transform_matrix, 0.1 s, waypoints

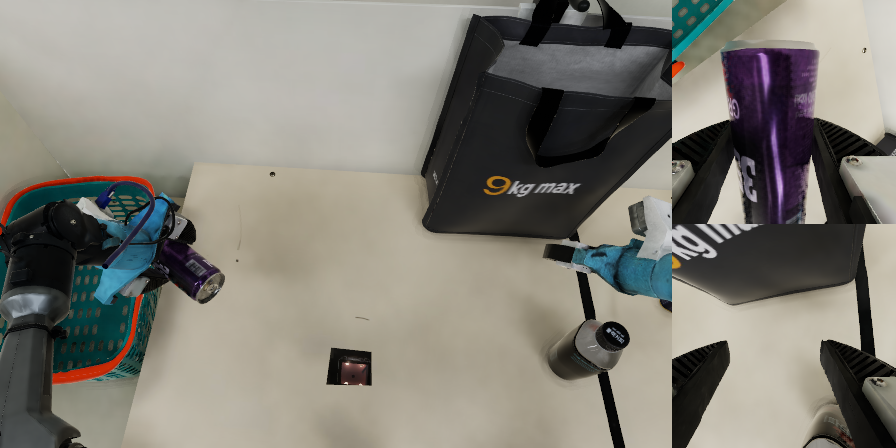R 389 -301 308, 52 31 -80, -2 -93 -37, 80. L 356 319 301, 35 -22 -91, 76 -51 42, 56. Camera 46 59 974, 50 2 -87, 6 -100 2
right matrix: 0.855 -0.017 0.518 0.389 -0.204 -0.930 0.306 -0.301 0.476 -0.367 -0.799 0.308; gripper: 0.080
left matrix: 0.553 0.756 0.351 0.356 0.833 -0.506 -0.222 0.319 0.009 0.415 -0.910 0.301; gripper: 0.056

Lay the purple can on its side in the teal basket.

right matrix: 0.863 -0.074 0.500 0.393 -0.234 -0.936 0.264 -0.337 0.448 -0.345 -0.825 0.299
left matrix: 0.596 0.715 0.366 0.357 0.796 -0.587 -0.150 0.366 0.108 0.381 -0.918 0.310; gripper: 0.046
